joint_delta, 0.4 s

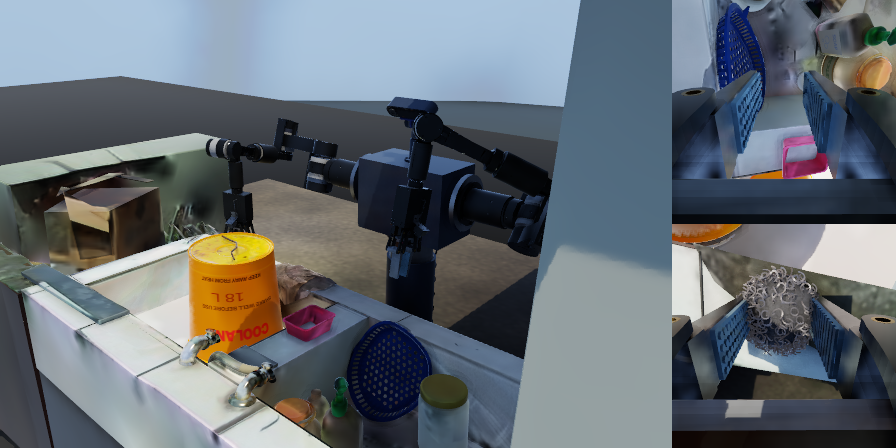R joints 16 -9 -115 95 106 5, 345 -495 28, 0 1 -100, 21 -98 -1, 41. L joints -41 52 -87 69 -107 37, 445 240 210, 24 0 -97, 97 1 24, 29. Torso joints 54. Base. Camera 1536 1025 818, -69 -63 -34, -67 74 0

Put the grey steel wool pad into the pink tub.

R586602513568568572459 L500500500500500500502 B500500500
